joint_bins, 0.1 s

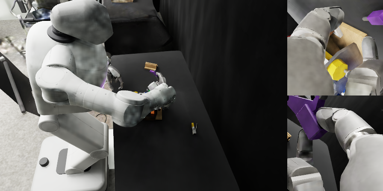R joints 98 -25 -33 74 41 16 -26, 446 88 244, -24 94 23, 1 -24 97, 15, tips -42 -83 194, -41 -106 195, -24 -78 97, -5 -82 91, 16 -87 80. L joints 52 -70 -29 109 -78 -47 3, 192 200 51, -2 -65 -76, 96 21 -21, 34, tips -47 73 197, -45 115 197, -25 77 99, -5 79 94, 14 83 85. Camera 259 -829 1058, 8 68 -73, 99 -12 0

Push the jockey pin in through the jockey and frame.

137 133 117 128 123 129 137 0 128 128 128 128 128 128 128 128 128 128 128 128 128 128 128 128 128 128 128 128 128 128 100 128 128 128 128 128 128 128 128 128 128 128 128 128 128 128
